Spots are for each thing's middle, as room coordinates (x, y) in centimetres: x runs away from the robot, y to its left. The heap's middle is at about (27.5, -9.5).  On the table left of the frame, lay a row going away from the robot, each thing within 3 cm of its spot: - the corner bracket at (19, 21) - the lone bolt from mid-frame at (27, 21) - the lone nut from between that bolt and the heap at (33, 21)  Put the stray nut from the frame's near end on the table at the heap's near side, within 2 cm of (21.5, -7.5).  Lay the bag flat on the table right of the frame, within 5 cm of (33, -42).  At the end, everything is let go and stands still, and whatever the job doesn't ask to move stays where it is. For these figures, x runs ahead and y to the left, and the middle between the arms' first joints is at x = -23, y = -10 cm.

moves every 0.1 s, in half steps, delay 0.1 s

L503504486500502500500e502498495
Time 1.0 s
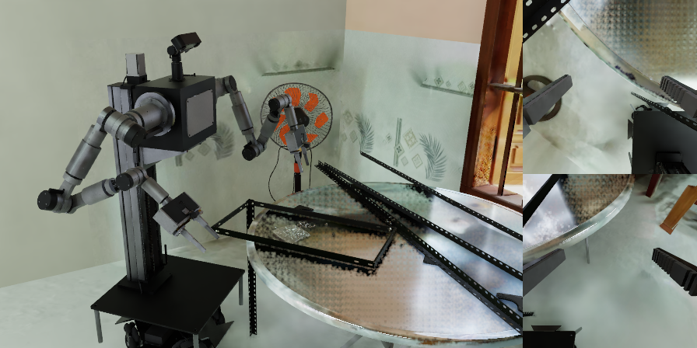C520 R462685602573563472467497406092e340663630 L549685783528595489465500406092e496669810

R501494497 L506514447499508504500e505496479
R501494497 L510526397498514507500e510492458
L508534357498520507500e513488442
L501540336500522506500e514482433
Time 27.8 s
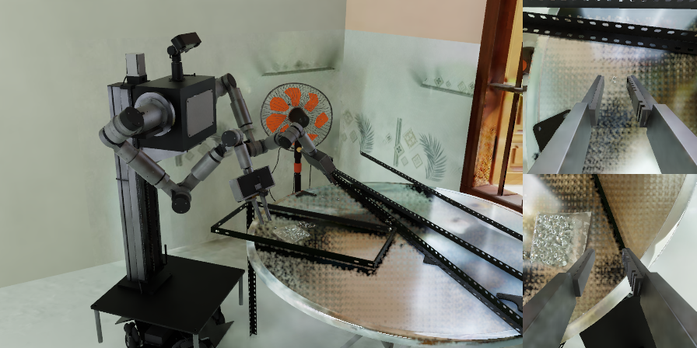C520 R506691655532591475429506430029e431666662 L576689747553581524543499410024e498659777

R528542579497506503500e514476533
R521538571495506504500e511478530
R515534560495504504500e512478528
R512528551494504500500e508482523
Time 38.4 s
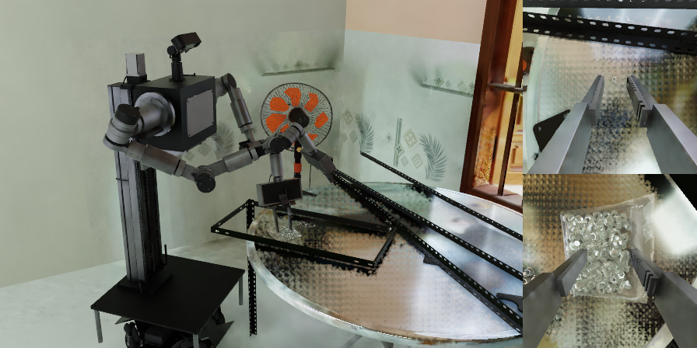C520 R521705668512596475407502462045e450650661 L576689747553581524543499410024e498659777

R474502511504516501500
R473502514505516502500
R472502512505516502500
R474502511504516501500
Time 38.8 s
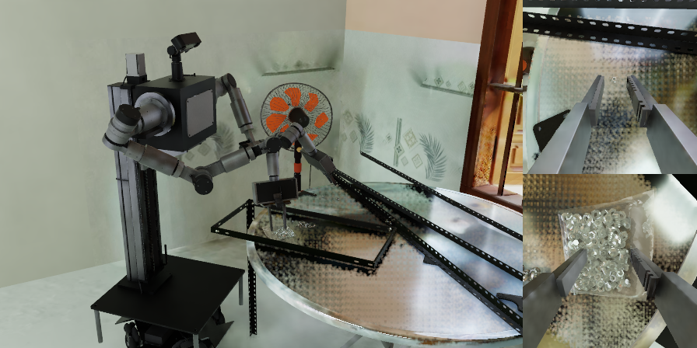C520 R516705670509597477404502473045e448651663 L576689747553581524543499410024e498659777

R474504511504516501500
R472504512505516502500
R473502514505516502500
R473502514505516502500
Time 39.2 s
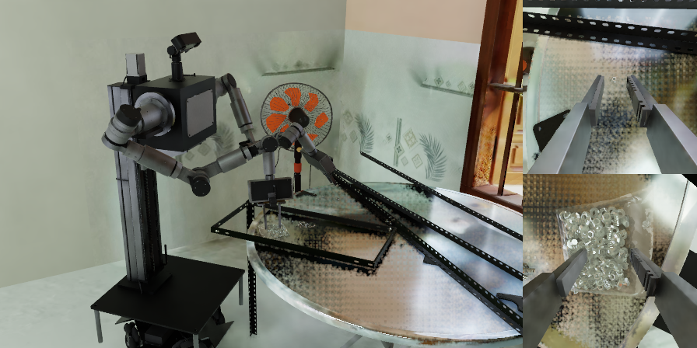C520 R511705673506598480401503485045e445653665 L576689747553581524543499410024e498659777

R474502511505516502500
R474502511504516501500
R474502511504516501500
R472502512505516502500e492510496
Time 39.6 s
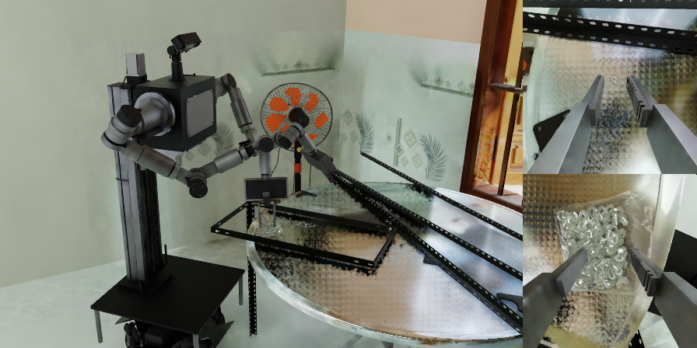C520 R506705676503598483400503497045e443655667 L576689747553581524543499410024e498659777

R472502512505516502500e494510494
R474502511504516501500
R474502511504516501500
R474502511505516502500
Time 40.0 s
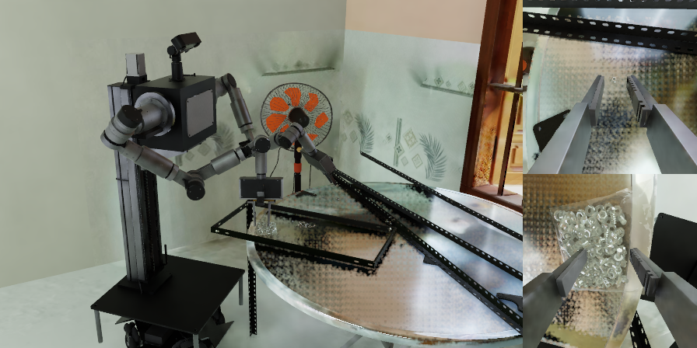C520 R500705678501599487400502509045e440657667 L576689747553581524543499410024e498659777

R474502511503516503500
R474502511503516503500
R472502512505516502500e489512498
R479484507503506486500e471526491
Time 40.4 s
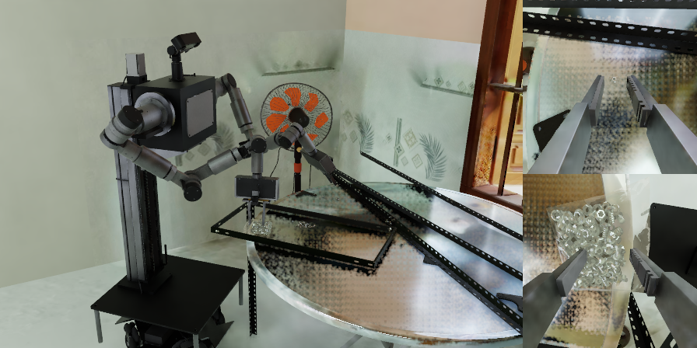C520 R495705681498599490402501521045e437659669 L576689747553581524543499410024e498659777

R486468503499494473500
R484478504499492473509
R484492502500494477509
R485498499500496481500
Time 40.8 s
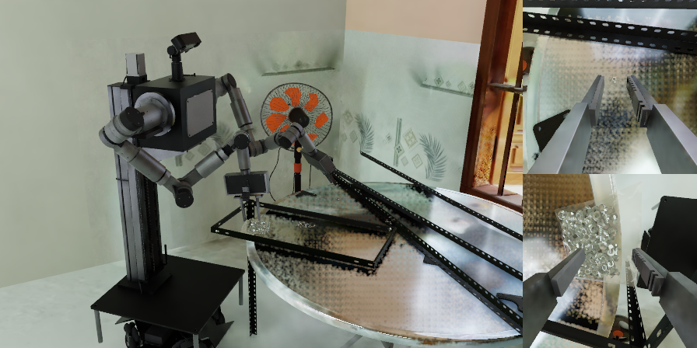C520 R491701682515598491403516519052e429665668 L576689747553581524543499410024e498659777

R485498501500496481509
R487498500500496481509
R487498500498496484500
R490498502500496487500
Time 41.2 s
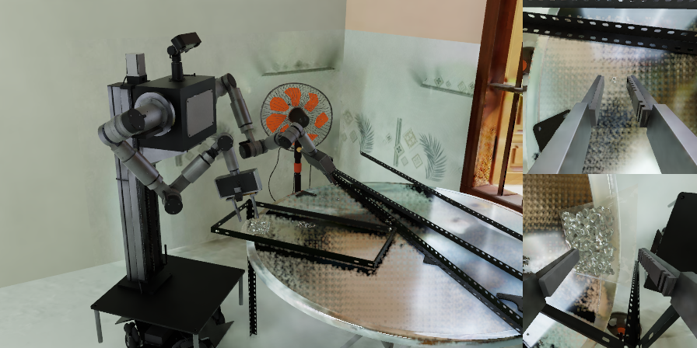C520 R489701682529595491406530516062e419671666 L576689747553581524543499410024e498659777

R492498501500496487509
R491498499500498487509
R491500499500498489500
R494498500499498492500
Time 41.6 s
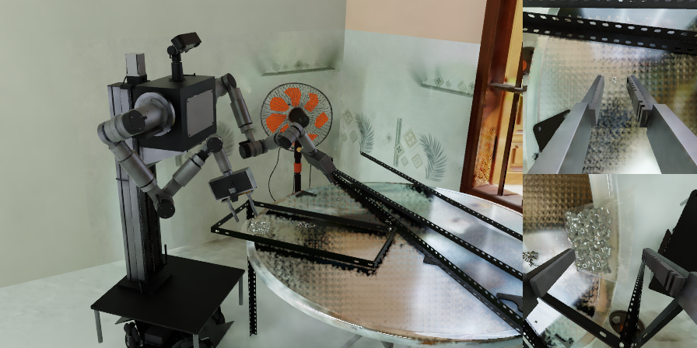C520 R487700682538592491409539514071e412674664 L576689747553581524543499410024e498659777

R494498500499498492500
R494498502499498492500
R496500499500498494500
R496490499500496487500
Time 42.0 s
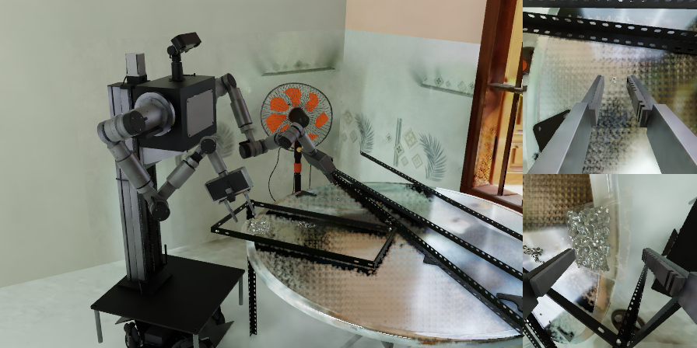C520 R486700682543590492411544513071e408676661 L576689747553581524543499410024e498659777

R494482500499496479500
R496490501500496487500
hold
hold
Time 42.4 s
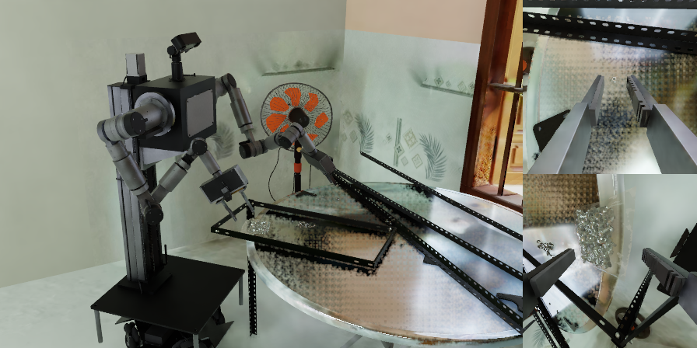C520 R485697683552585493415552510071e403678658 L576689747553581524543499410024e498659777

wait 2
R503508497
R505516496500496500500
R505520496500494500500
R505522496500494500500
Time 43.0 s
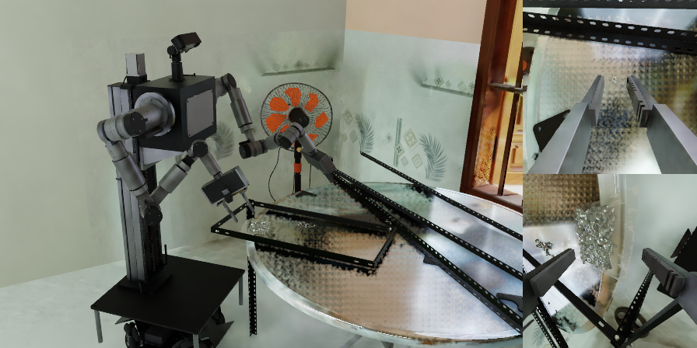C520 R486699682552585494415553508071e402678657 L576689747553581524543499410024e498659777

R504522494500494500500
R506522494500494500500
R509520497
R510518498
